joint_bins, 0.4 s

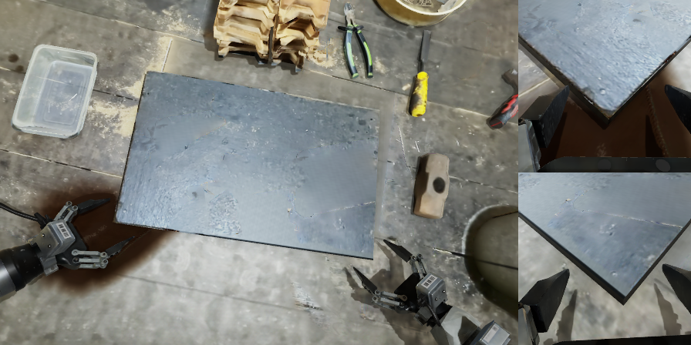R joints -69 45 -13 63 32 28 -27, 323 -234 41, 54 65 -53, 75 -66 -5, 89. L joints 59 -34 45 -65 -49 -39 10, 290 272 41, 61 -59 -53, -67 -74 6, 89. Camera 292 64 699, 22 -6 -97, 20 -97 10

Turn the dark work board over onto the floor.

135 139 126 110 125 134 124 224 136 114 108 146 134 130 140 225
